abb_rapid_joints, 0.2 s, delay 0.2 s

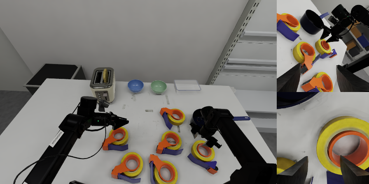R joints 1 94 80 -80 0 50, 271 -304 78, -2 1 -100, -75 -66 1, 47. L joints -12 69 72 -41 57 -8, 264 104 266, 22 -91 -35, -62 -41 67, 50. Camera -65 38 802, 70 2 -72, 4 -100 2
T_ROB_R: MoveAbsJ [1.3,93.8,80.4,-79.9,-0.2,50.4], vmax, fine, tool0;
T_ROB_R: g_MoveTo 47.0;
T_ROB_L: MoveAbsJ [-11.8,69.2,72.1,-41.5,57.2,-7.8], vmax, fine, tool0;
T_ROB_L: g_MoveTo 50.0;

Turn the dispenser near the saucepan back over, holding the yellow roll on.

T_ROB_R: MoveAbsJ [1.1,92.8,74.6,-74.1,-0.2,50.6], vmax, fine, tool0;
T_ROB_R: g_MoveTo 48.4;
T_ROB_L: g_MoveTo 49.2;
